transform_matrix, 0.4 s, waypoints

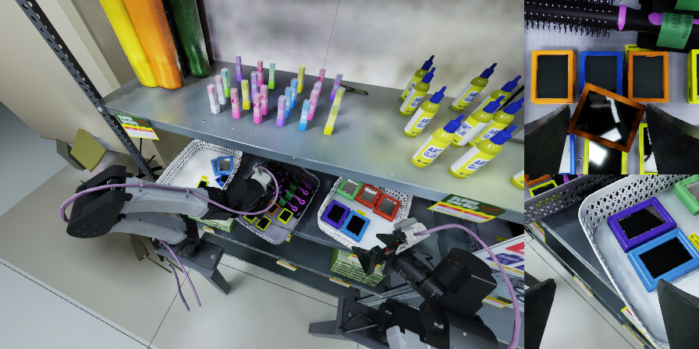R 164 -209 151, 68 65 -34, 69 -72 0, 86. L 229 146 49, 76 -20 -62, -27 -96 -1, 63. Camera -120 1 700, 58 22 -79, 35 -94 0
right matrix: 0.248 0.694 0.676 0.164 0.233 -0.720 0.654 -0.209 0.940 -0.004 -0.340 0.151; gripper: 0.086
left matrix: 0.594 -0.266 0.760 0.229 -0.173 -0.964 -0.202 0.146 0.786 -0.012 -0.618 0.049; gripper: 0.063

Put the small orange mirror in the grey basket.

right matrix: 0.246 0.709 0.661 0.162 0.235 -0.705 0.669 -0.208 0.940 -0.009 -0.340 0.142; gripper: 0.087
left matrix: 0.584 -0.190 0.789 0.235 -0.121 -0.982 -0.146 0.152 0.803 -0.010 -0.597 0.031; gripper: 0.022
